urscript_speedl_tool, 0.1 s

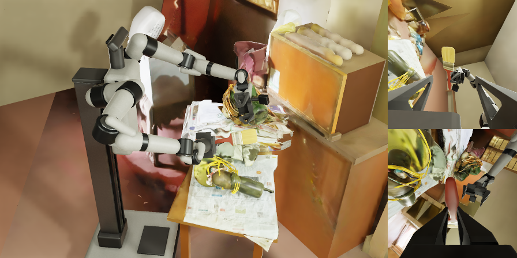R 86 997 1364, 51 38 77, -12 -86 50, 17. L 214 946 1495, -10 1 -100, -26 -97 2, 89. Camera 1276, 0 56 83, 100 0 0

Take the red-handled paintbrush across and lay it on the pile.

speedl(in_tool([-0.016, 0.067, 0.028, -0.32, 0.00, 0.03]), a=5) # right
rq_move(255) # right
speedl(in_tool([0.015, 0.070, -0.034, -0.39, -0.11, 0.08]), a=5) # left
rq_move(0) # left
